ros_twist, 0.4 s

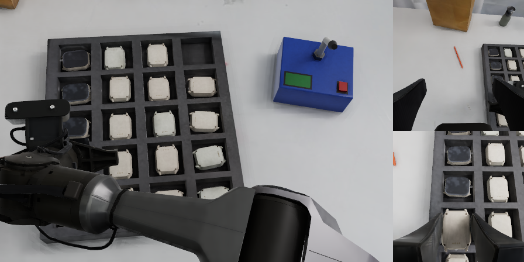R 247 165 79, 52 6 -85, 9 -100 -2, 37. L 215 324 286, 70 8 -71, 12 -99 1, 95. Camera -10 0 724, 41 -5 -91, -1 -100 5

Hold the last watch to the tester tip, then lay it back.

right_twist: {linear: {x: 0.001, y: 0.002, z: -0.002}, angular: {x: 0.00, y: 0.00, z: 0.00}}
right_gripper: {position: 0.026}
left_twist: {linear: {x: 0.000, y: 0.000, z: 0.000}, angular: {x: 0.00, y: 0.00, z: 0.00}}
left_gripper: {position: 0.095}
